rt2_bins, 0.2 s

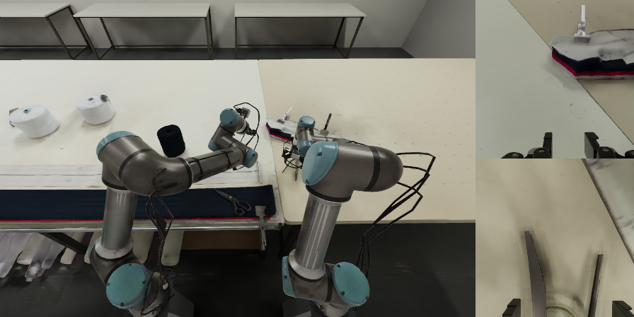R 612 -318 38, -1 0 -100, 45 89 -1, 87. L 720 -58 192, 56 -32 -77, -49 -87 0, 36. Camera -123 8 940, 66 -1 -75, -1 -100 0

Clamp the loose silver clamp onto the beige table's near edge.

0 124 130 118 128 128 128 1 128 128 128 128 128 128 151
